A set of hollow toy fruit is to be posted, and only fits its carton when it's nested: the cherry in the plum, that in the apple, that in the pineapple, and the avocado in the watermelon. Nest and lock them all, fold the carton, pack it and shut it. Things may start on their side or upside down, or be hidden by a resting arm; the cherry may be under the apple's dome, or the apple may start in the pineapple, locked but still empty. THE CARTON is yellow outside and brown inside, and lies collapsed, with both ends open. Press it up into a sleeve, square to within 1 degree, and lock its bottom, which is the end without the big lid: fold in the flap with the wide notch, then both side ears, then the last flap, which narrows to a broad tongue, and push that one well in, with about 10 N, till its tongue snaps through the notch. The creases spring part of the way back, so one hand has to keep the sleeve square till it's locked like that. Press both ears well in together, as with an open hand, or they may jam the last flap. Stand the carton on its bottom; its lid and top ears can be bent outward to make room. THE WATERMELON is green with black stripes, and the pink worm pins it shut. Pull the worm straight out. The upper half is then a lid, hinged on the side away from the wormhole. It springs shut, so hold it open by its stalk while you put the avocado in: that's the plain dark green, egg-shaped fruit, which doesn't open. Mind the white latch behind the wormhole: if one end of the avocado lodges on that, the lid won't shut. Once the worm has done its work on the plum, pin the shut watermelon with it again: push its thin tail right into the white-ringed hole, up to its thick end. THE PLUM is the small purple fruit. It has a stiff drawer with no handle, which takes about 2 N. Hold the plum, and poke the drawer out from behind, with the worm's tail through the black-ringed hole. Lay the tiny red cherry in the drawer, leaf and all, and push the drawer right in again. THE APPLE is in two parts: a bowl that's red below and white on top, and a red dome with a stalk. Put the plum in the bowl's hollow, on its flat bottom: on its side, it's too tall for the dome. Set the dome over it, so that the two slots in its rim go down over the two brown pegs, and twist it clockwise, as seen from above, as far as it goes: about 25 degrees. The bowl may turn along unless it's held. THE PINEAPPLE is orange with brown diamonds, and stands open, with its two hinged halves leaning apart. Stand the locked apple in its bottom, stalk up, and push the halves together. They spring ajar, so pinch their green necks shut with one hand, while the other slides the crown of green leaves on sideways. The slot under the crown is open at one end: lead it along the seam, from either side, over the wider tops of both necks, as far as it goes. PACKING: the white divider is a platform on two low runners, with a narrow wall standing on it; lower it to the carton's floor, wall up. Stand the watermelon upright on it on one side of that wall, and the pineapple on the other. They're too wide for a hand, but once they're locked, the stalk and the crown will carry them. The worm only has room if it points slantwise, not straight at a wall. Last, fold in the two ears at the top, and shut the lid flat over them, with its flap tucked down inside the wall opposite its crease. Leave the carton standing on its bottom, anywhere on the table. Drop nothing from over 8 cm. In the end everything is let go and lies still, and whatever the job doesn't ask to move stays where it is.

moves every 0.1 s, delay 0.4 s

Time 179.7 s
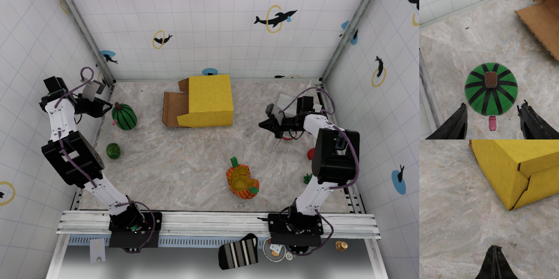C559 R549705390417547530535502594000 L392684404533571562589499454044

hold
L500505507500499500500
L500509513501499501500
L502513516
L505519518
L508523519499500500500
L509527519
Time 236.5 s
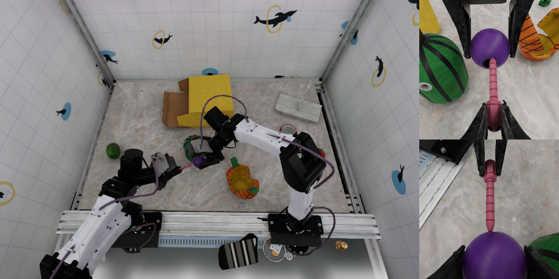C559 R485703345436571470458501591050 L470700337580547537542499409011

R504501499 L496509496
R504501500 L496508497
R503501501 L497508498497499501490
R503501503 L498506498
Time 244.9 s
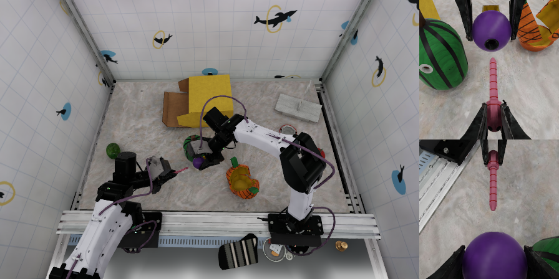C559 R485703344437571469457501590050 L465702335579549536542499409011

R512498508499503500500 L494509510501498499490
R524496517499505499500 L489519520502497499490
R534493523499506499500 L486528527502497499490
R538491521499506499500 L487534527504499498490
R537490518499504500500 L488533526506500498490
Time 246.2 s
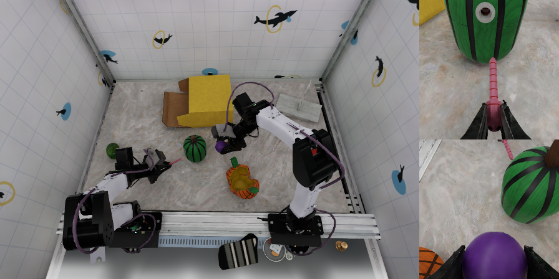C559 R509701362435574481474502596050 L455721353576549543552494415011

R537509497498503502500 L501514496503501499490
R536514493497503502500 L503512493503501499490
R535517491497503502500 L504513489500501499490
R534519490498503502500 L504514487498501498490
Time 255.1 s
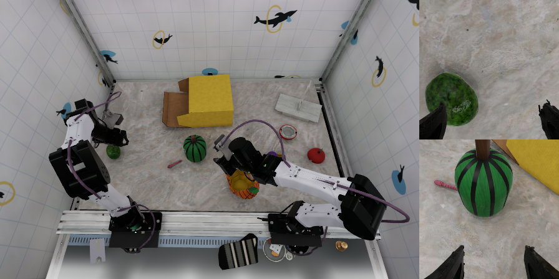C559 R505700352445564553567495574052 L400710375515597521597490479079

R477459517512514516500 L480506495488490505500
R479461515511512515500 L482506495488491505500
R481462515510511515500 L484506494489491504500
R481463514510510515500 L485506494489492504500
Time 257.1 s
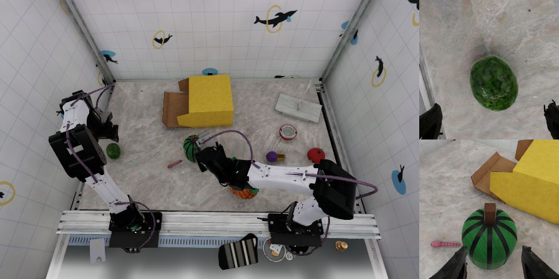C559 R489690358456546577586497551047 L387711376501600500600499502085

R501502499
R501502499
R501502499
R501502499
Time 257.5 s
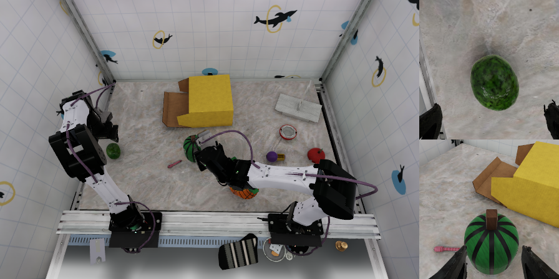C559 R488689358455543578586499551047 L387711376501600499600499502085

R501502499
R501502499
R501502499
R495503505
R490504510500498501500
R486507516
R483508519
R484505522
R483504521501498501500
R483503521
R483504521
R486507521500499500500
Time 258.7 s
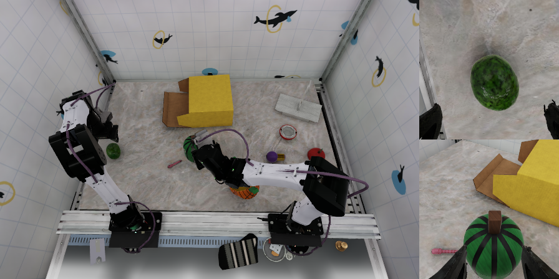C559 R486692361455545577586499551047 L387711376501600499600499502086

R487508522
R491505516
R493502510
R495499505500499501476
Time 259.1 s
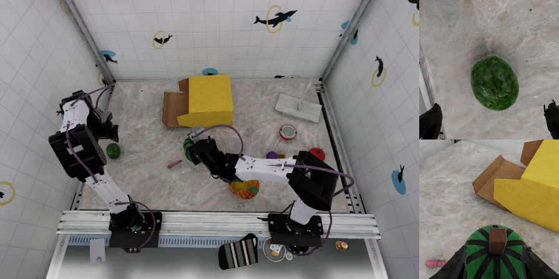C559 R481695367455545577586499551047 L387711376501600499600499502086

R495498504501499501476
R496499504501499501487
R496500504
R497500504
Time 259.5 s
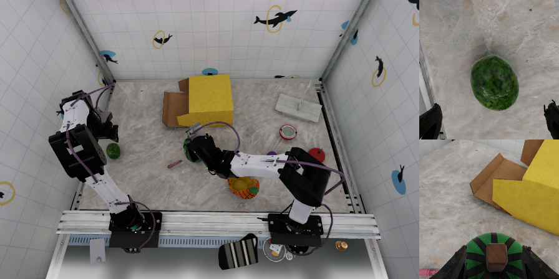C559 R480697371455545577586498551041 L387711376501600499600499502086

R498500503
R499499502500500500477
R500500501500500500477
R500501500500500500486
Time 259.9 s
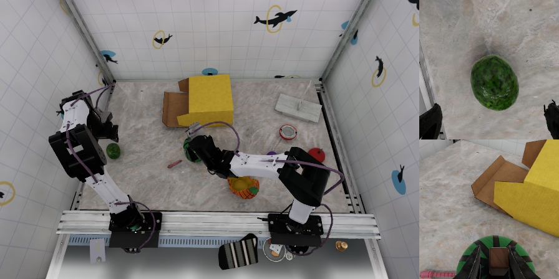C559 R479697371454545577586499552023 L387711376501600499600499502086

R499500499500500500486
R499500499500500500486
R504497502495500507490
R509494505491500514490
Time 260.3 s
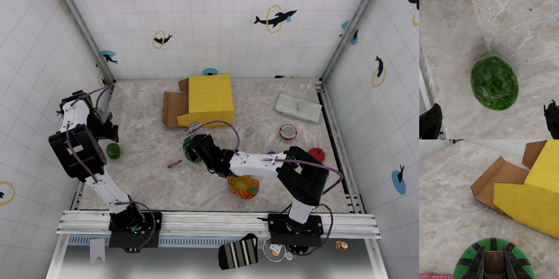C559 R479697372454544577586499552015 L387712376501600499600499502086

R514492508487500520490
R517491507485500525490
R518491504484500527490
R517491502484499528490
R515492501484499529490
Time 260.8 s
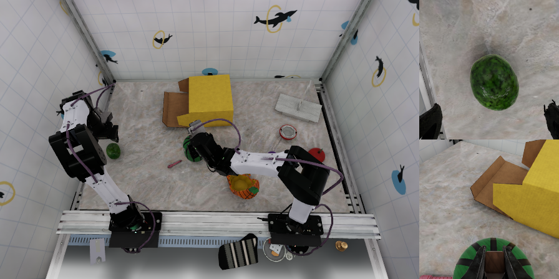C559 R480696374452545576586504551015 L387712376501600499600499502086

R515493500484499529490
R514495500484498529490
R514496500484498529490
R513498500484498529490
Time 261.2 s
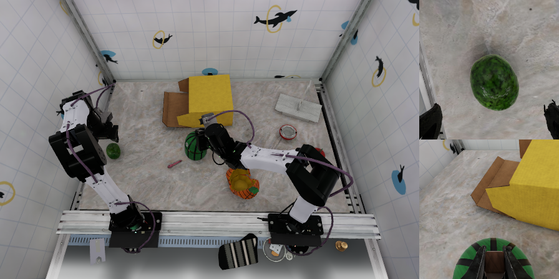C559 R486695378444544571583530547015 L387712376501600499600499502086

R513499498484497529490
R512501498484497529490
R512503498484497528490
R512506500484497528490
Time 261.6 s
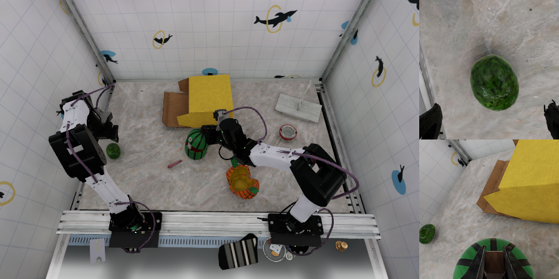C559 R492694382436538566573556539015 L387712376501600499600499502086

R512508500484498528490
R512509499485498526490
R510509498486498523490
R509509498488498519490
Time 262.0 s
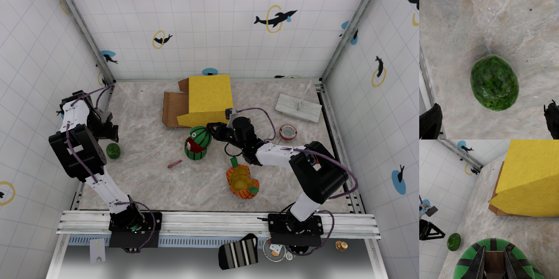C559 R497695385427529562555578529015 L387712376501600499600499502086

R506507496491499513490
R507507496492500511490
R507508496493500510490
R509509498492500511490
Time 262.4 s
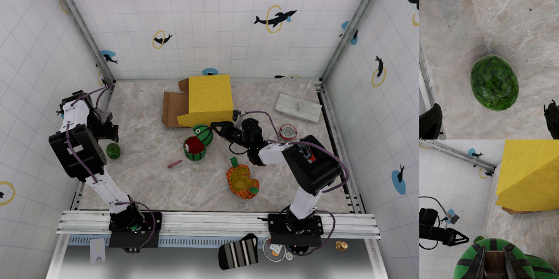C559 R500697387420518558534592518015 L387712376501600499600499502086

R509509498492500512490
R508508496492500510490
R506506495494500507490
R504504494496500504490
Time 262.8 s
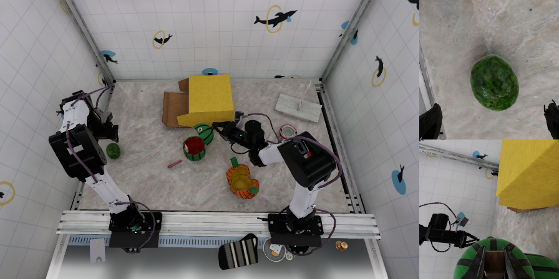C559 R501698388419513557524596512015 L387712376501600499600499502086

R504504494497500503490
R504503494498500502490
R504503494
R503503495
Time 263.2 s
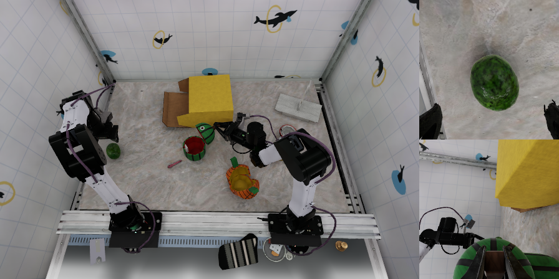C559 R502700388418509556516598507015 L387712376501600499600499502086

R502503497
R501503498
R500502498
R499502498
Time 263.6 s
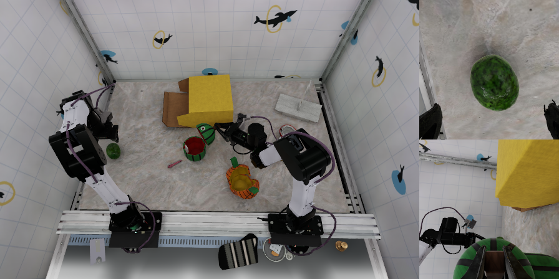C559 R503700388418508557514599507015 L387712376501600499600499502086

R499502499
R499502499
R499501499
R499502499
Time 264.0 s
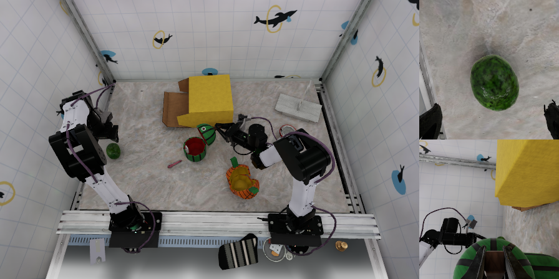C559 R504700387418507557513599506015 L387712376501600499600499502086

R499502499
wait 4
L500503499500492500500
L500508498501483500500
L501511496501478500500
L500511495501475500500
L499507497503476501500
L498505499504478502500
L496509503505484502500
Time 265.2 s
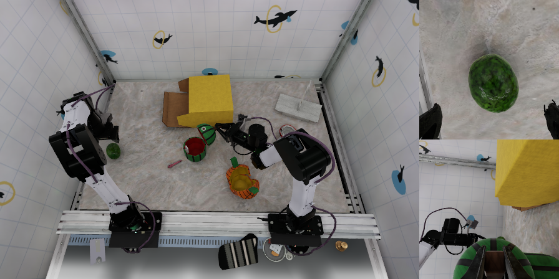C559 R504700387418507557513599506015 L388714375501600498600499509086

L494514506505489502500
L494516507504493502500
L494516506504495502500
L495515505503496501500
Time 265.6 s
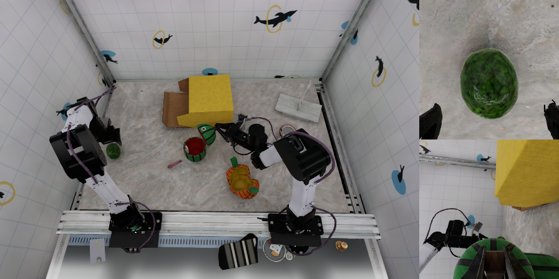C559 R504700387418507557513599506015 L389718373502600497596499528086

L496514503501497500500
L497512501500497500500
L498513499499497499500
L499515496497497499500
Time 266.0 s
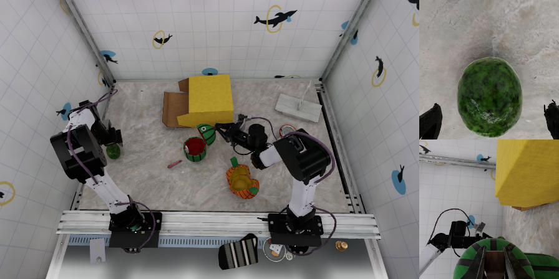C559 R504700387418507557513599506015 L389723373500600501595500533086

L499516496497497498500
L499515496497497498500
L499514497497497498500
L499511497497497499500
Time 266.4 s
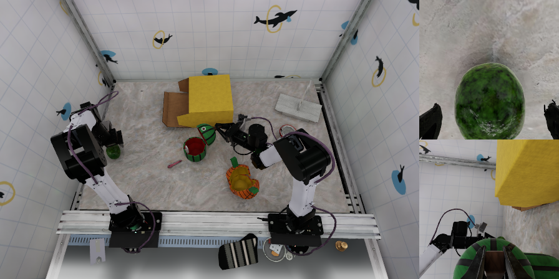C559 R504700387418507557513599506015 L388725373499600502594500533086

L498510498498497499500
L499509498498497499500
L499509498498498498500
L499508498498498499500
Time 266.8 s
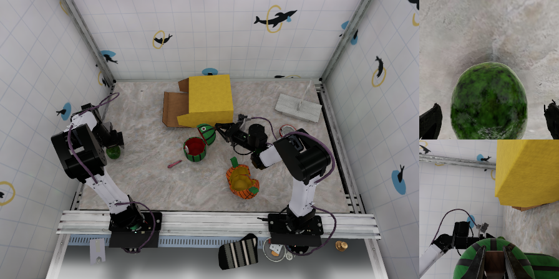C559 R504700387418507557513599506015 L389726373500600501594500533086

L499505499
hold
hold
hold
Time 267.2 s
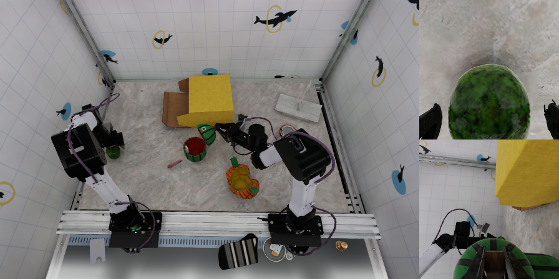C559 R504700387418508557513599506015 L389728373500600500594500534086

hold
L500500500500500500495
L500500500500500500495
L500500500500500500490
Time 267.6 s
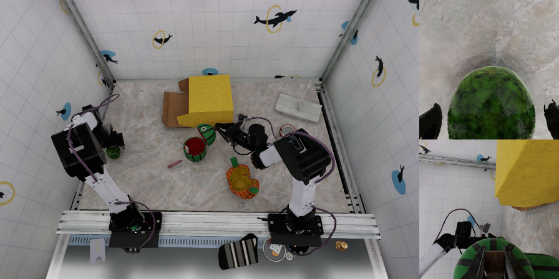C559 R504700387418508557513599506015 L388729373501600499593500535086

L500500500500500500490
L500500500500500500490
L500500500500500500491
L500500500500500500494
hold
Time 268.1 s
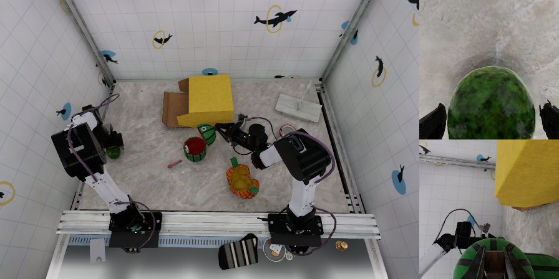C559 R504700387418508557513599506015 L388729373501600499593500536076

hold
hold
hold
L500500500500500500495
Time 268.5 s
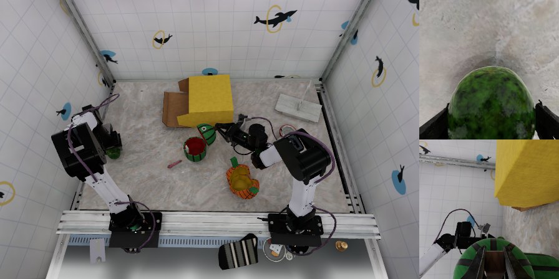C559 R504700387418508557513599506015 L388729373501600499593500536066

L500500500500500500495
L500500500500500500490
L500500500500500500490
L500500500500500500490
L500500500500500500490
L500500500500500500490
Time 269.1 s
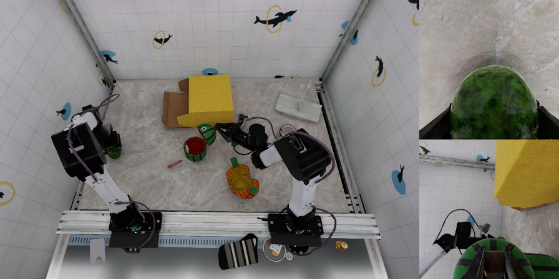C559 R504700388418508557513599506015 L388729373501600499593500536060

L500500500500500500490
L500500500500500500490
L500500500500500500495
L500500500500500500495
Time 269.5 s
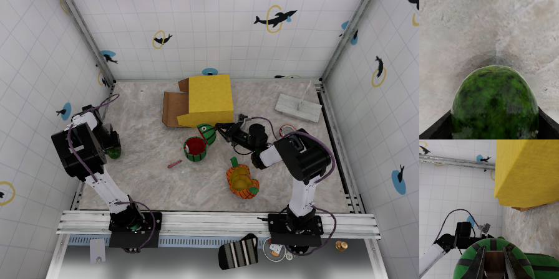C559 R504700388418508557513599506015 L388729373501600499593500536054

L500500500500500500495
L500500500500500500505
hold
hold
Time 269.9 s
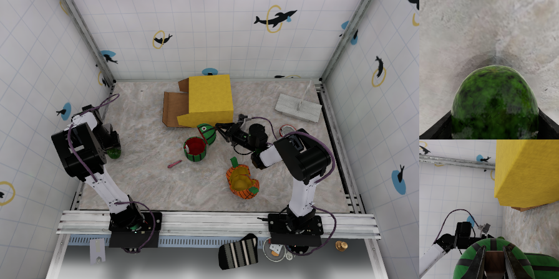C559 R504700388418508557513599506015 L388729373501600499593500536053

hold
L502500495498500498500
L505500489495500497500
L505488496498501498500
L504477502501503498500
L512471500504507498500
L518465500508510498500
L531464498512516497500
L543466495514521495500
L550472495515524493500
L550476499516525493500
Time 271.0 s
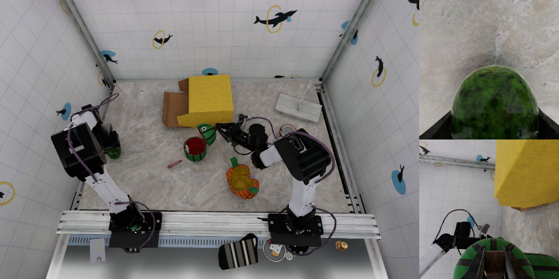C559 R504700388418508557513599506015 L389727372501600499594499535053

L548477502518525493500
L548476505520526493500
L548475505521526493500
L549474505521526493500
